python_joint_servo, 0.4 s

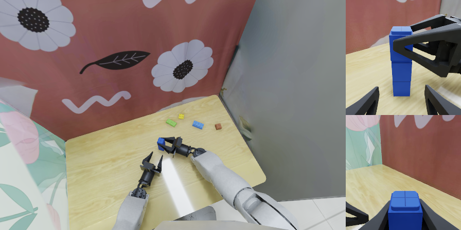R joints -12 -5 39 42 -18 44 44, 475 124 107, 34 94 7, 94 -34 1, 31. L joints -19 10 -12 -70 5 -36 9, 413 148 67, 93 -35 -10, -35 -94 0, 54. Torso joints -70. Base. Head 0 61. Camera 160 60 962, 49 0 -87, 0 -100 0
right.servo_j([-0.203, -0.092, 0.687, 0.740, -0.320, 0.776, 0.770])
right.gripper.move(0.031)
left.servo_j([-0.340, 0.172, -0.214, -1.216, 0.096, -0.624, 0.160])
left.gripper.move(0.054)
torso.move(-0.070)
base.move(0.000, 0.000, 0.000)
head.move(0.000, 1.059)

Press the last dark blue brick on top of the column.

right.servo_j([-0.197, -0.075, 0.648, 0.722, -0.289, 0.775, 0.793])
right.gripper.move(0.021)
left.gripper.move(0.056)
